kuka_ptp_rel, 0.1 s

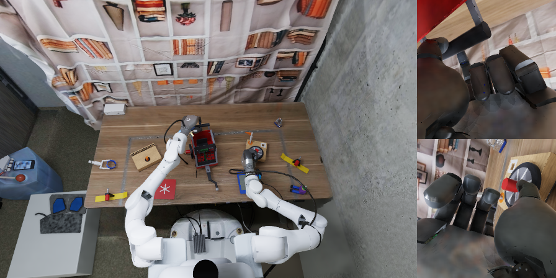R joints -36 -64 -62 -113 -116 -22 43, 574 -304 94, 60 -72 -34, -80 -51 -31, 40, tips -52 -134 240, -50 -185 240, -11 -127 173, 11 -126 167, 23 -134 140. L joints 15 24 47 -85 42 21 -18, 727 21 188, 28 -22 -93, 96 13 26, 17, tips -68 151 218, -69 178 220, -32 148 128, -13 151 125, 2 166 111. Camera -94 9 1419, 51 -2 -86, -4 -100 0

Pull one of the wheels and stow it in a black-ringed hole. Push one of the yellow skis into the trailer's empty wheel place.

R: PTP_REL {A1 -1.42, A2 4.35, A3 1.03, A4 3.61, A5 -3.18, A6 -5.92, A7 3.34}
R: GRIP(42.8)
L: GRIP(0.0)
